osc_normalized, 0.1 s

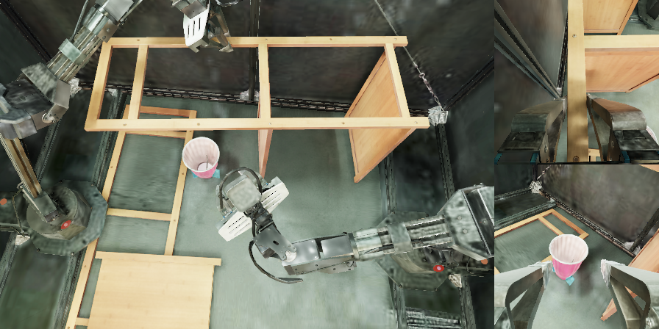R 64 19 257, 73 56 -41, 66 -73 17, 50. L 359 54 336, 5 -63 -77, -100 -9 0, 19. Camera -155 -27 890, 38 2 -93, 9 -100 1

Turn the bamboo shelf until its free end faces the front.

[0.007, -0.064, 0.072, -0.093, 0.044, 0.063, -1.00, 0.000, 0.000, 0.000, 0.000, 0.000, 0.000, 1.00]
